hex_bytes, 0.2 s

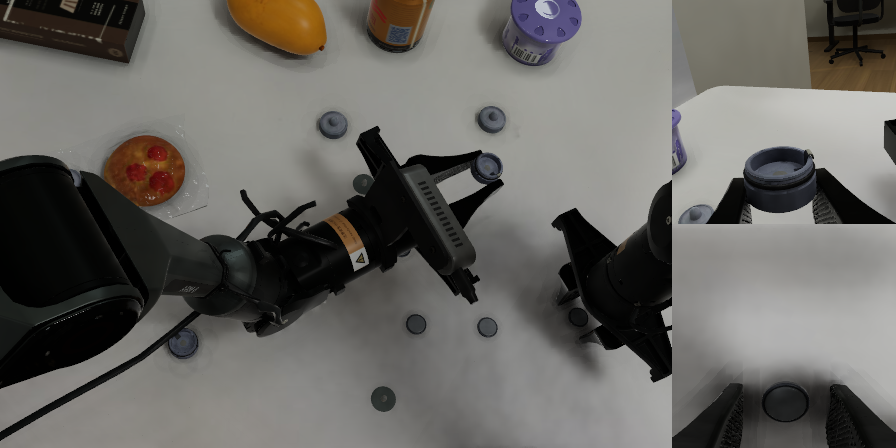R 313 696 208, -1 100 -1, 45 0 -89, 34. L 194 611 310, 85 6 53, 53 6 -85, 25. Camera 708, 10 92 39, 99 -10 0

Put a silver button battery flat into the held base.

7FF8058018068057FEEB9800800800800800800F0A
